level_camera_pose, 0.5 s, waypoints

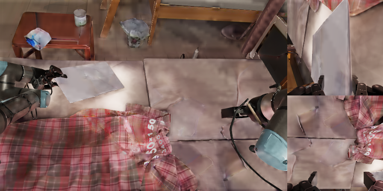R 381 576 424, -6 88 47, -99 0 -13, 87. L -297 904 794, 66 61 44, -51 79 -34, 54. Camera 993, 10 77 63, 99 -13 0
R595644356494588547401500487087 L426726448566561544449579466054

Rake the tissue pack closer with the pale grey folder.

L423735447562567541444574463055
